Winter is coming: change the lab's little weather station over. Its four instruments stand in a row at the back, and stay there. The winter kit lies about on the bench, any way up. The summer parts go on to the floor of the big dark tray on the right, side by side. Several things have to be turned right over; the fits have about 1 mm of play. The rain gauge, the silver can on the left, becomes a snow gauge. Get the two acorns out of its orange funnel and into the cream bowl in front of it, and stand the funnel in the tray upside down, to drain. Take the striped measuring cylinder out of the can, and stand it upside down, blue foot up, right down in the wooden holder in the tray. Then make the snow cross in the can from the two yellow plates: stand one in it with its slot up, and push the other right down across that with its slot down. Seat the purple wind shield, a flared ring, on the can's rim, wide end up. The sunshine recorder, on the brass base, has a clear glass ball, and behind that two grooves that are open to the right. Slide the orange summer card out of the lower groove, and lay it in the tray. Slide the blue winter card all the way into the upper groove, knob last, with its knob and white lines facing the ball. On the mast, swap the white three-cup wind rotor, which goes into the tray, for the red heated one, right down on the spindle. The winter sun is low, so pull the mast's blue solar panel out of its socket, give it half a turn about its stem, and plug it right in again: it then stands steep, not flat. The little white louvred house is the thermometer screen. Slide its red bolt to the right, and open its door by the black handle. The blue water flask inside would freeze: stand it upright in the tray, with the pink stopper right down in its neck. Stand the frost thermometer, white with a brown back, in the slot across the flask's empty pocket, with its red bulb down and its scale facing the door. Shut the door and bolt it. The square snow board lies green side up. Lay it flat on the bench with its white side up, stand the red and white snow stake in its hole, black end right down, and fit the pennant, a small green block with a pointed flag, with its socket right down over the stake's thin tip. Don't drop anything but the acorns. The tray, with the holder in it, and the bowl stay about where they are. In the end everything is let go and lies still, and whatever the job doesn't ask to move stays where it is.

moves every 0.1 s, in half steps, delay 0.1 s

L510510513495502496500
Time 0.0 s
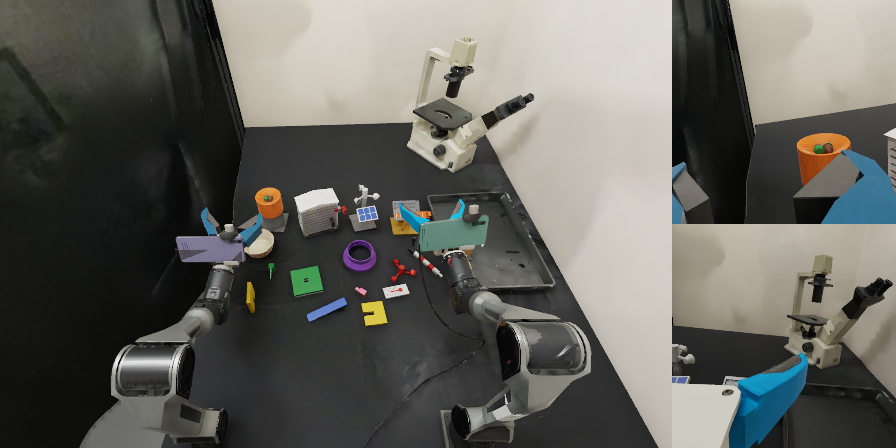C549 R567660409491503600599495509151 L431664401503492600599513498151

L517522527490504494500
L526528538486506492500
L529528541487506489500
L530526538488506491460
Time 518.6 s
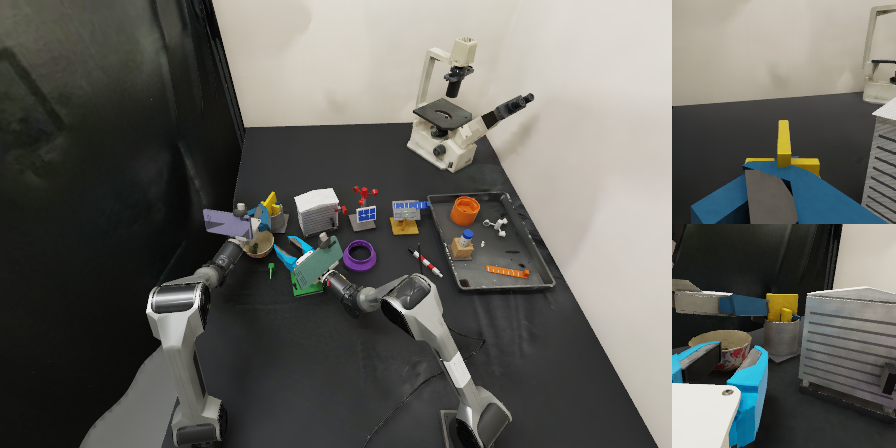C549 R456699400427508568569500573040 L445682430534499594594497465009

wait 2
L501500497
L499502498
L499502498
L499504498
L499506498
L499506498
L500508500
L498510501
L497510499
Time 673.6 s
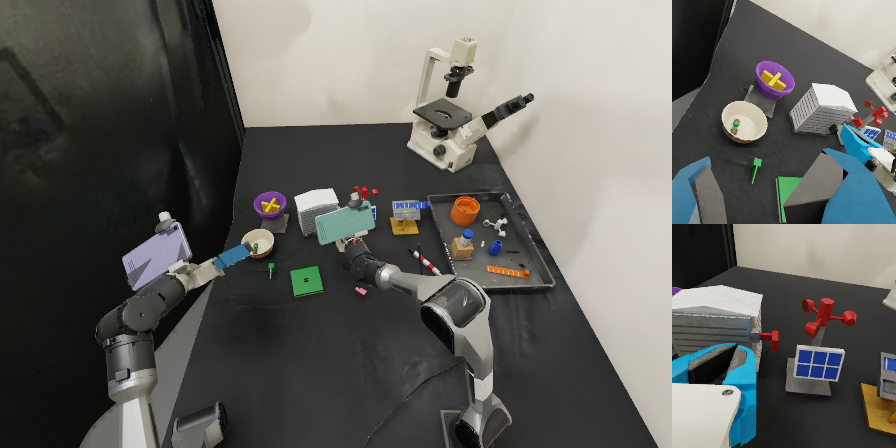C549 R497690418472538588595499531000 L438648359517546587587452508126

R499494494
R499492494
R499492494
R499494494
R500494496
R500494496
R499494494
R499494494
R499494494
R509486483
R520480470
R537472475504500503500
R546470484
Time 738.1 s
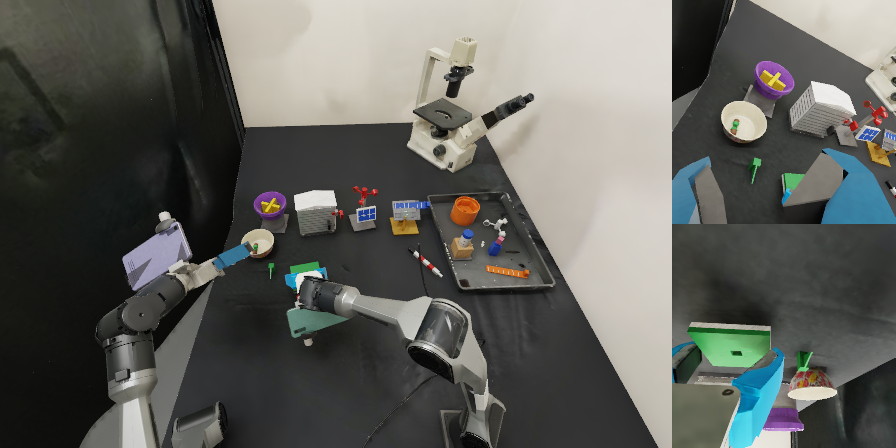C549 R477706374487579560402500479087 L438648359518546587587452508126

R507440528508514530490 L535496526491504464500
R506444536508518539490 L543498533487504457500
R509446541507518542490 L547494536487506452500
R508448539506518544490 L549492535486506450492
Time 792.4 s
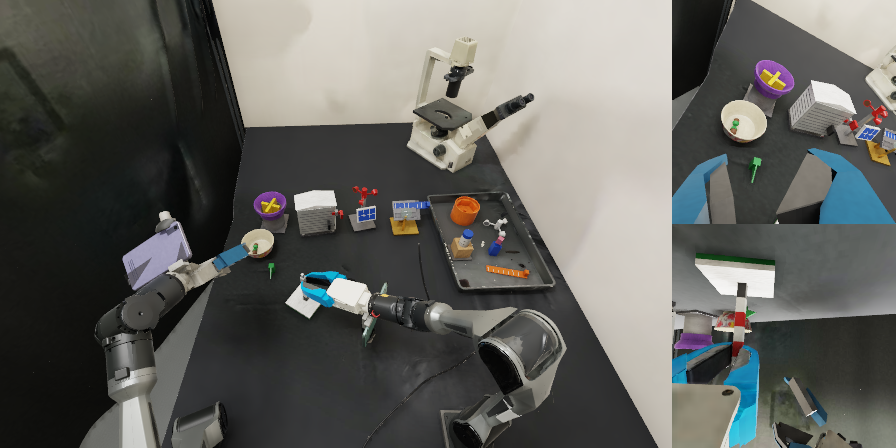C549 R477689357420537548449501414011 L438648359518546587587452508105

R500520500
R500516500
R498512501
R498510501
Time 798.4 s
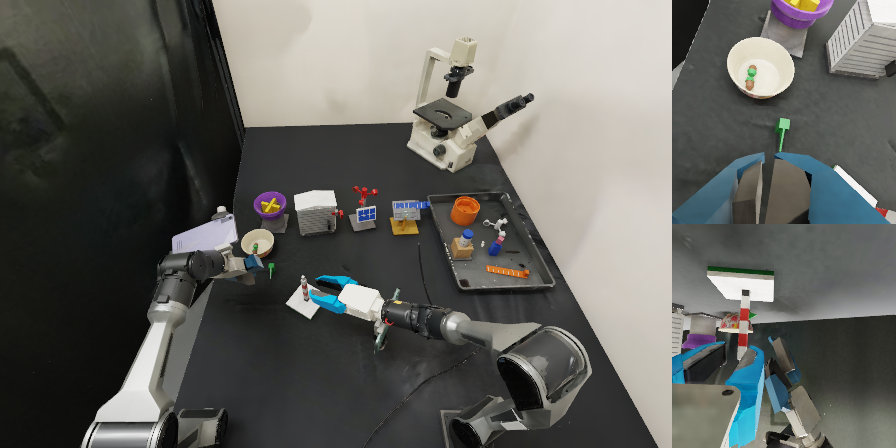C549 R484687353421538548448500414028 L444678369513577563596474513051

L516566525485508522494
L513552520487506518500
L512554521489506517500
L512550521491506517500
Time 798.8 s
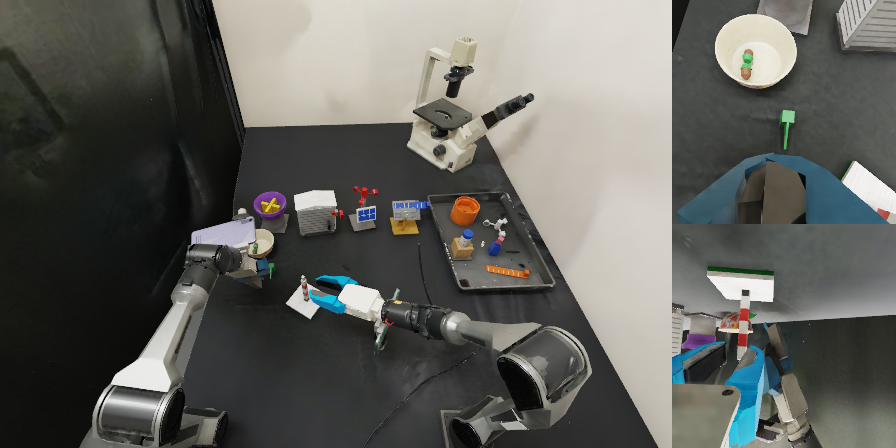C549 R484687353421538548449501414028 L447687372507583556598484510041

L513552523492506518500
L509536516493504513500
L505530513496504509500
L503526514498504508500
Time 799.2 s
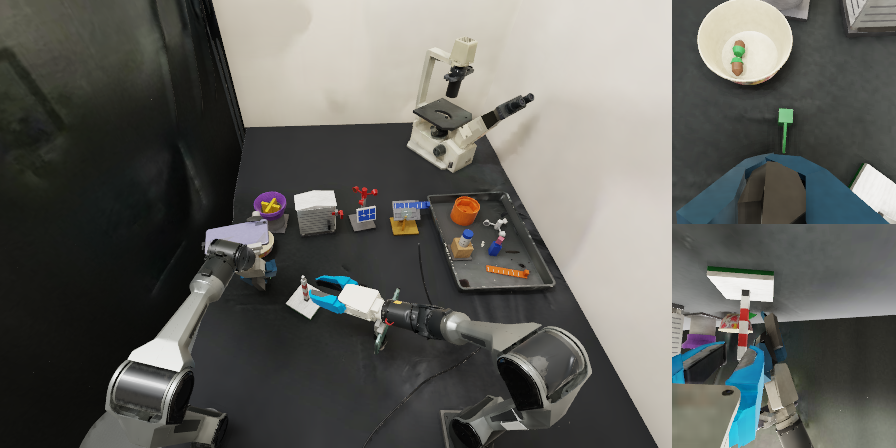C549 R484687353421538548449501414028 L449694374503585552599492508041

L503528514498502508500
L502528512497502506500
L504526511497502506500
L502520508
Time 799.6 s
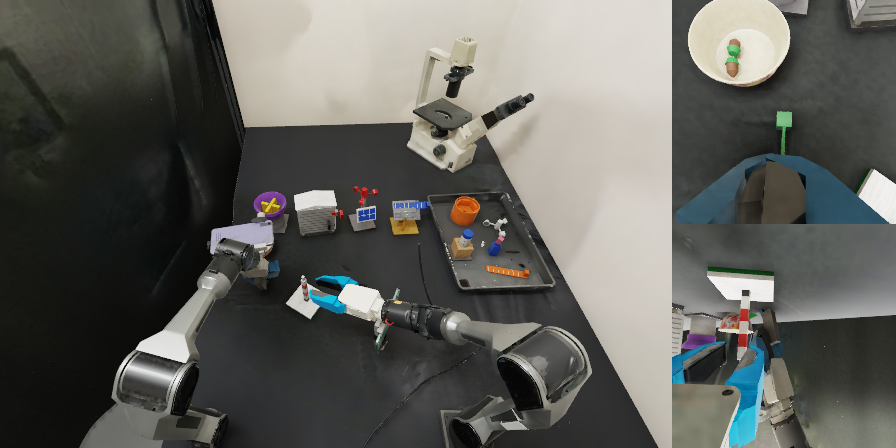C549 R484687353421538548448501414028 L450698376501586551600495506041

L500518509
L499518510
L499520510
L498518505
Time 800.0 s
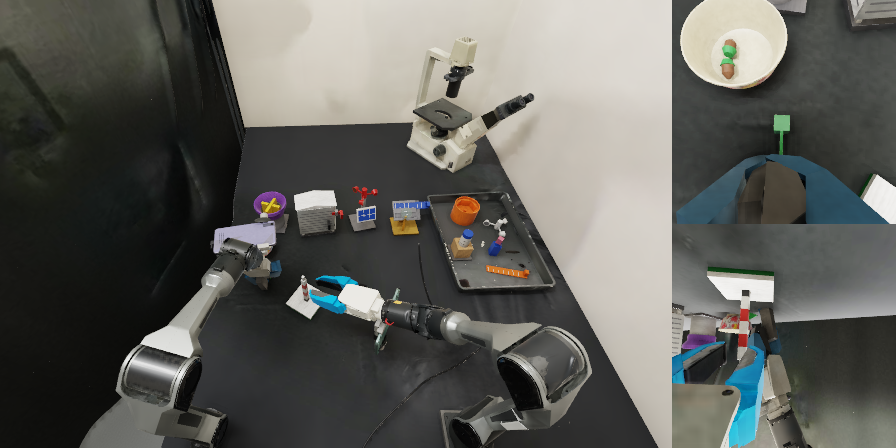C549 R484687353421538548448501414028 L451700378501586551600496506041

L497516502
L497514499
L496514497
L496514497
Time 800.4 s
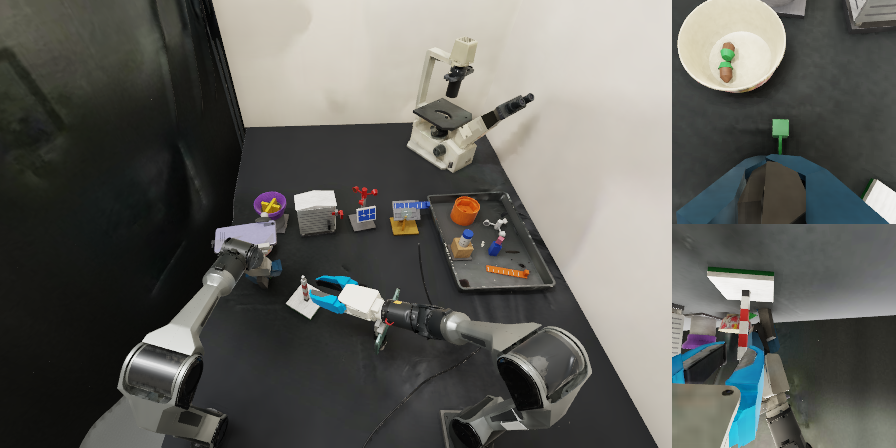C549 R484687353421538548448501414028 L451700379501586551600496506041

L496514497
L496514497
L496514497
L496514497
L498510497
L498510497
L498510497
L498508497
L498510497
L498510497
L498510497
L496510497
L496508497
L498508497
L498508497
L498508497
L498522505
L499532510
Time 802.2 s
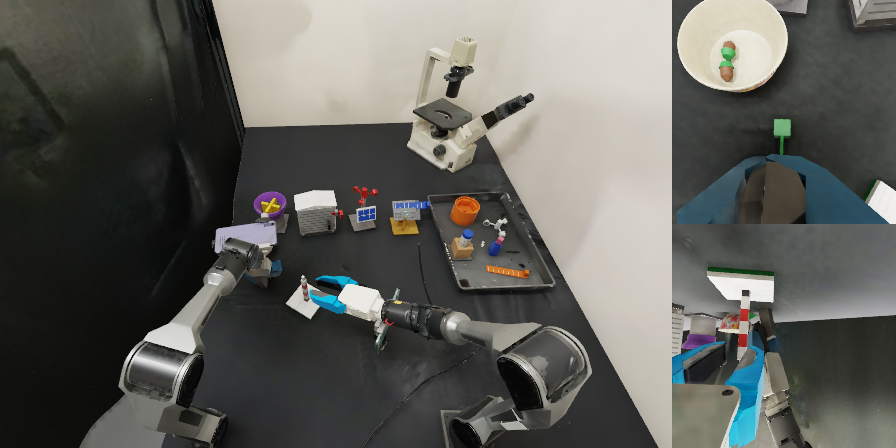C549 R484687353421538548448501414028 L451701379500586551600496506041

L500536512
L499534510
L499528510
L499524510
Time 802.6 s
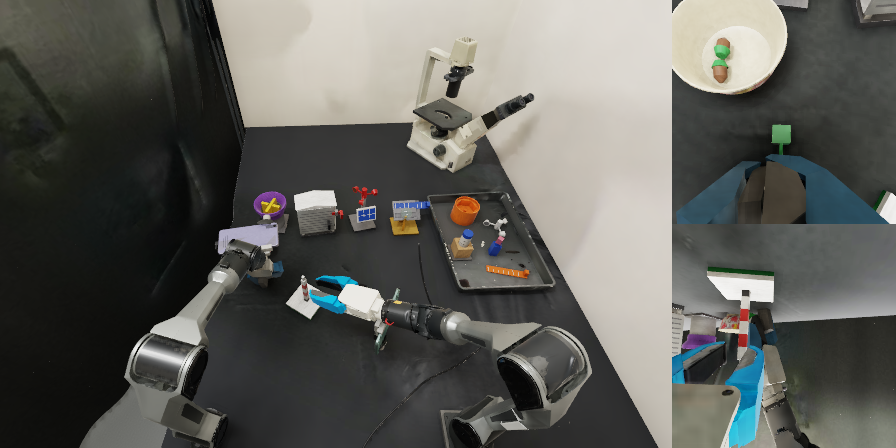C549 R484687353421538548448501414028 L451705381500586551600497506041

L498520508
L497520506
L496522505
L496522505
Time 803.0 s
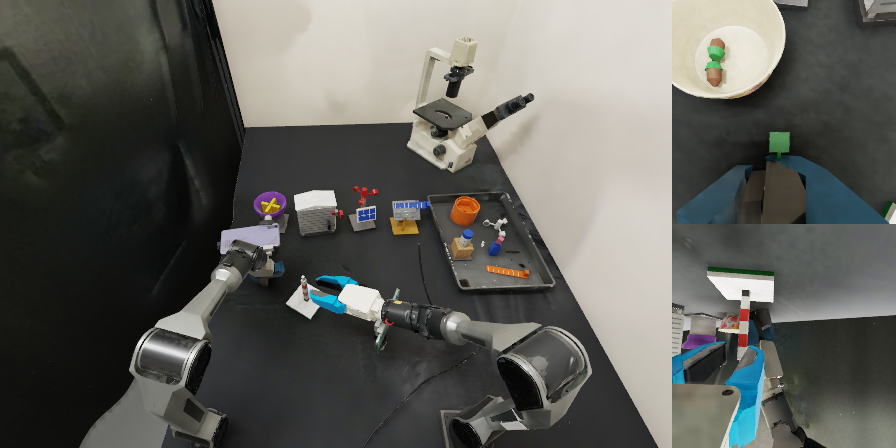C549 R484687353421538548448501414028 L451708383500586551600496505041

L495516503
L496510500
L495508498
L495506498
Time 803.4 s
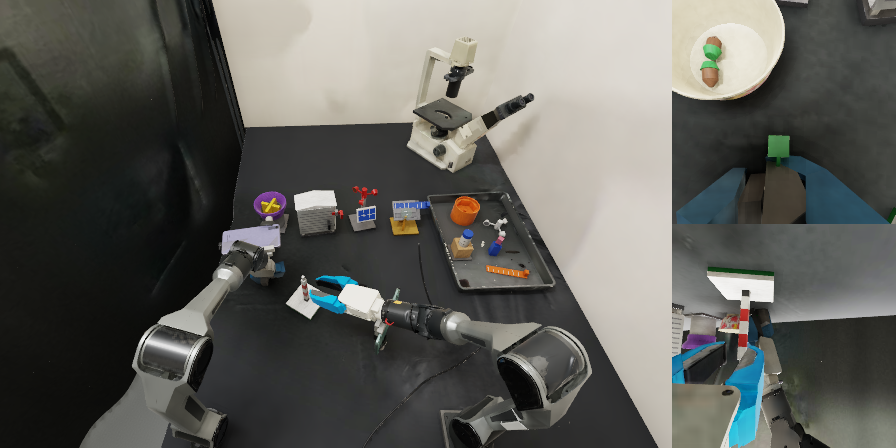C549 R484687353421538548448501414028 L451710383500586551600497505041

L495506498
L495506498
L495506498
L494506497
L494506497
L495506498
L495506498
L494506497
L494506497
L495506498
L494506497
L494506497
L495506498
L494506497
L494506497
L495506498
L494506497
L494506497
L495506498
L495506498
L494506497
L494506497
L494506497
L494506497
L495506498
L495504498
L496504500
L497502499
L496502500
L495502498498500501492
L496502497498500501492
L496494497498500501485
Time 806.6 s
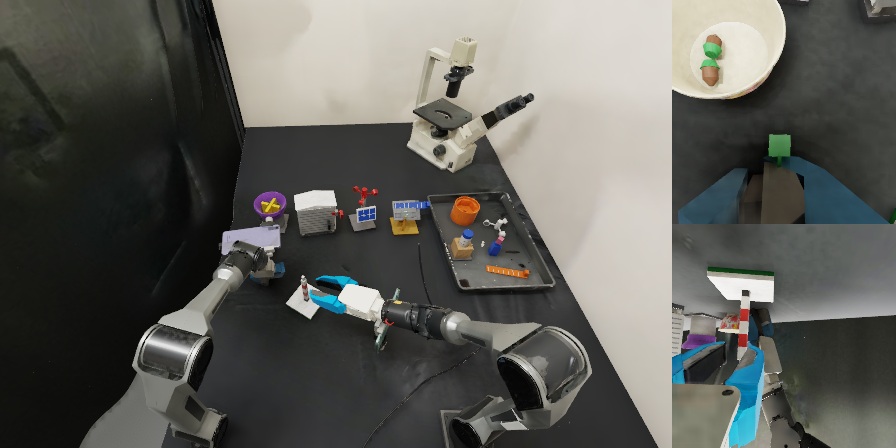C549 R484687353421538548448501414028 L451710383500586550600497505036

L496486497498500501485
L495476498498500501485
L496468500498500501487
L497460499500500500489
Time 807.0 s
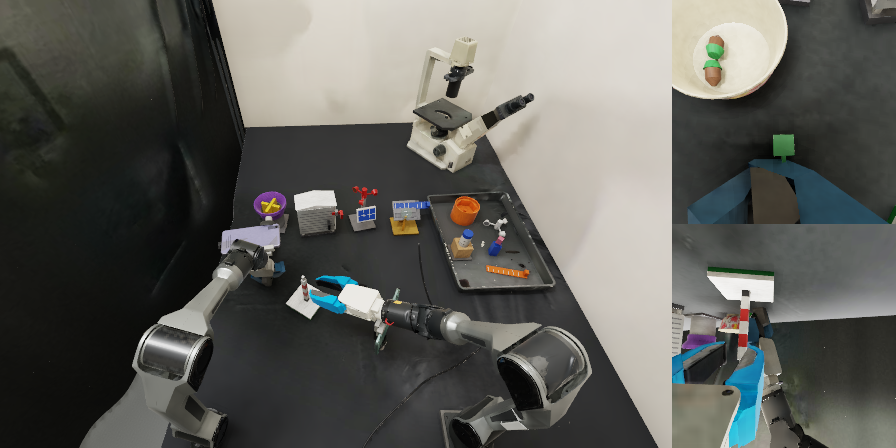C549 R484687353421538548448501414028 L450709383500587550600497506015

L499456498500500500490
L498464497500500500494
L501474497502500499494
L501482497502500499494
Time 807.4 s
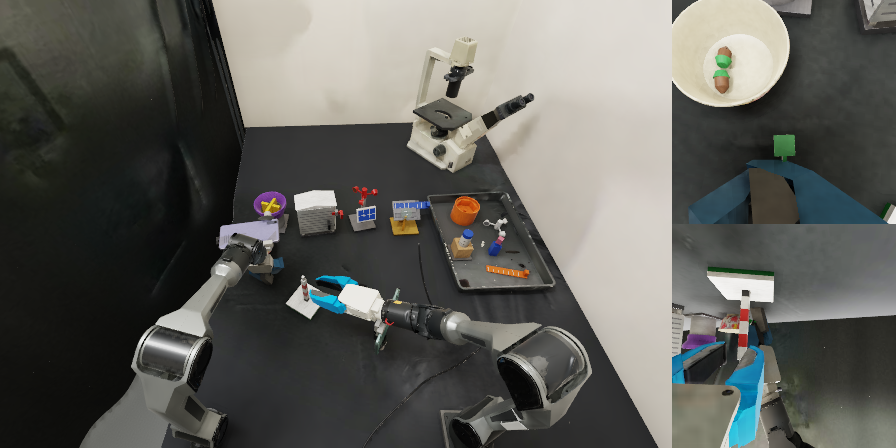C549 R484687353421538548448501414028 L450705384499587549600498506014

L501486497
L501486497
L501486497
L501486497
L501486497
L501486497
L501488497
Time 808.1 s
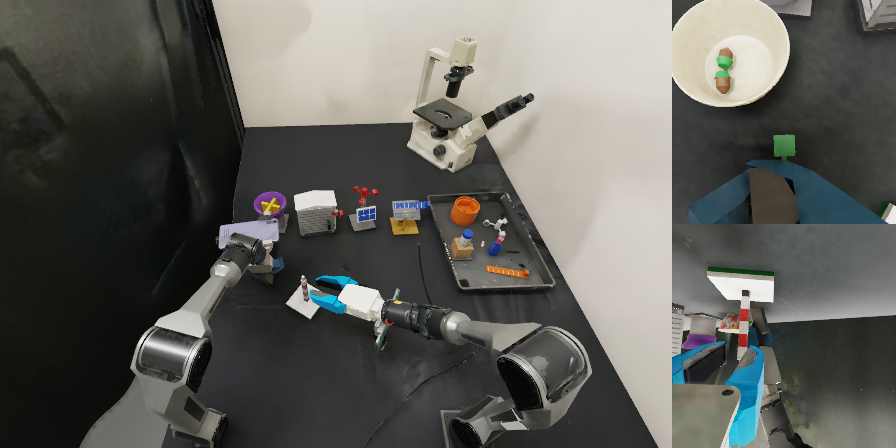C549 R484687353421538548448501414028 L450704383499587550600498506014

L502492499
L503496501
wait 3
R516490500505504497500 L510480501
R532482500510506494500 L519464501502502499490
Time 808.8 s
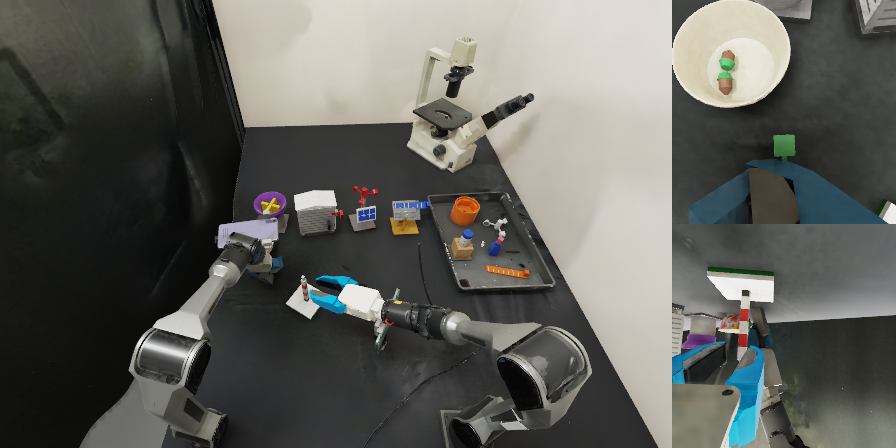C549 R484687353421538548448501414028 L450703383499587550600498506014

R548478508518510488500 L546464504502506499490
R560478517524514482500 L572472506502508499490
R549488519519512485500 L564486504499506498490
R549490523517514486500 L566502504497504499490
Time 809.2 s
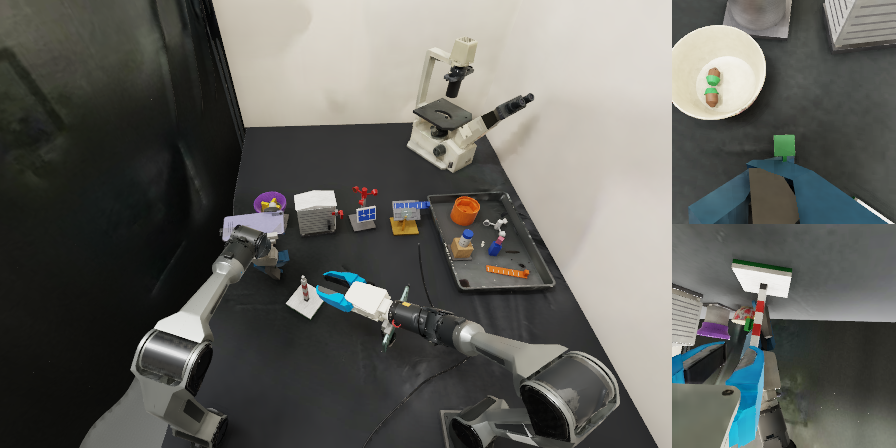C549 R490682354425536555445513417028 L457696385502585552600497503014

R551490526516514484500 L567514506497504502490
R557486528520516482500 L580516508497504502490
R545492523513512486500 L560514506
R547494522512514484500 L561512507498504501490
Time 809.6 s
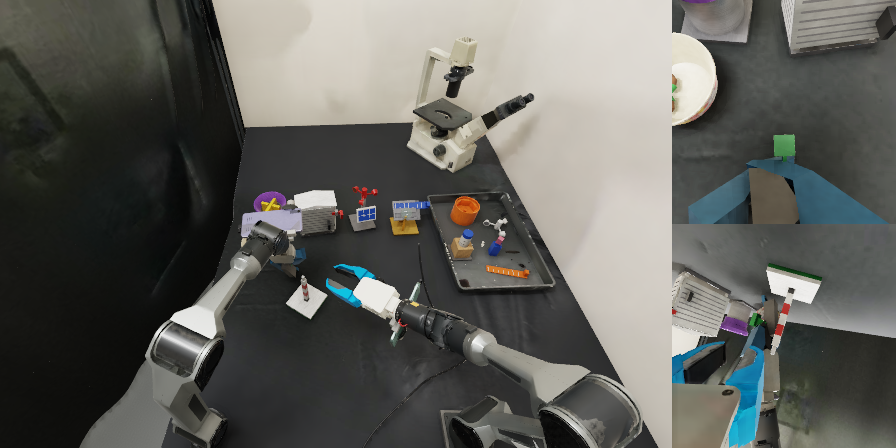C549 R497678358432535564442527423028 L470695386504586551600496499014

R551492522514514483500 L566512507499504503490
R559488524516516480500 L578512509499504503490
R545492519512512484500 L561514507
R552494519511512483500 L562518505499504503490
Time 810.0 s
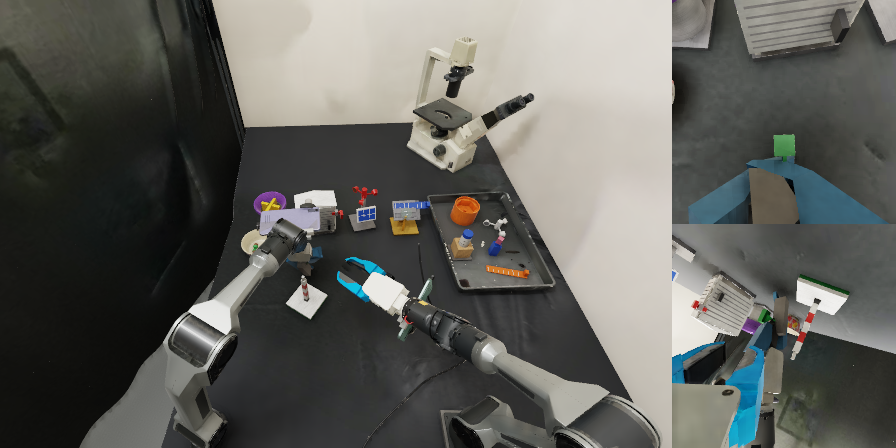C549 R505675362440535572440539430028 L481695387506585552600495496014

R563488522512516480500 L566520507
R564484521513516479500 L567518506501504502490
R577484524513518474500 L559530504
R584478524512518473500 L548538503
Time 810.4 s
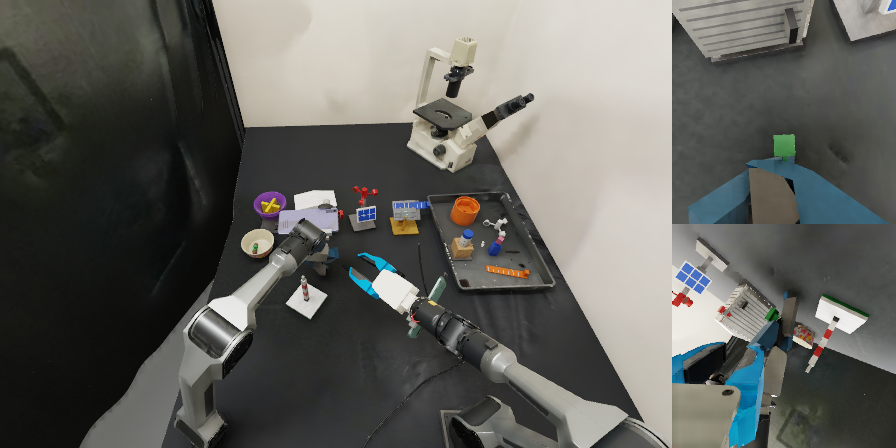C549 R514673364449536578440550438028 L493697388507585552600495493014

R579478523509518475500 L536540507497500504490
R581480519506518474500 L523542508
R586480514506516469500 L513542507
R585482513504516470500 L506542506
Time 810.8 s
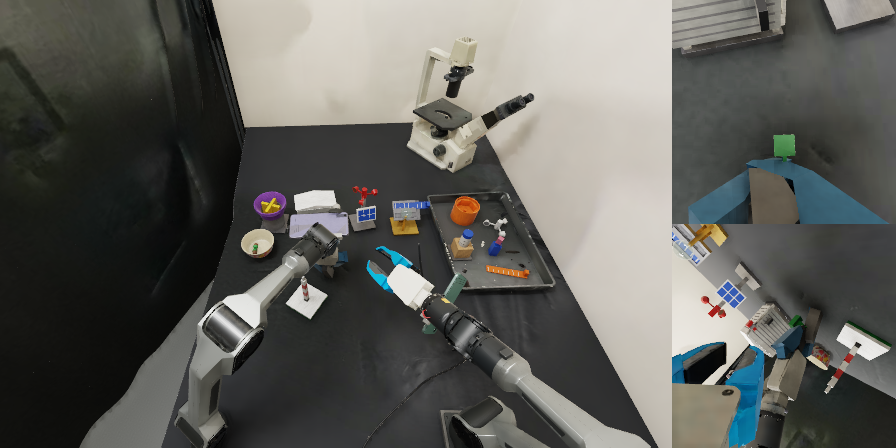C549 R525670367460538583442560445028 L498702388507586550600496493014

R586484507500514468500 L503540505
R589484503497514470500 L502540503
R581486498496512472500 L504536503
R581486494493510472500 L504532503
